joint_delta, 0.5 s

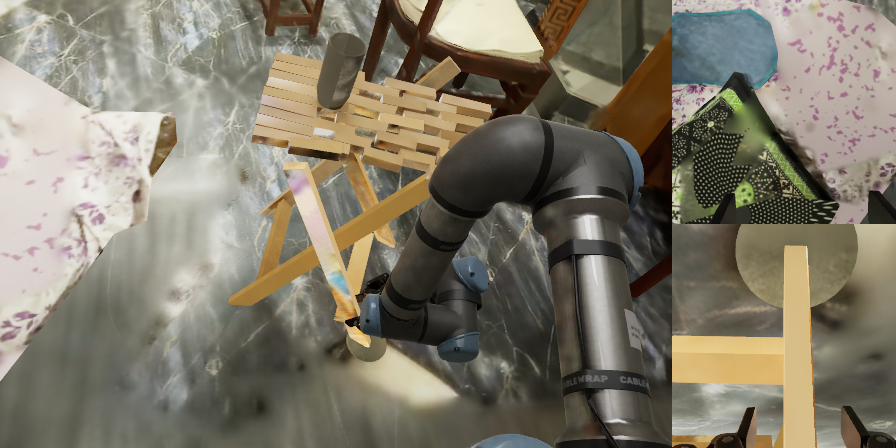R joints -115 -168 -106 13 124 -257, 475 -504 123, 34 46 -82, -82 58 -1, 61. L joints -43 -53 -111 -85 71 41, 369 375 881, 47 3 -88, 3 -100 -1, 88. Camera -6 2 1169, 52 -41 -75, -37 -90 23

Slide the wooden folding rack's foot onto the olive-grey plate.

R442611431420508430499
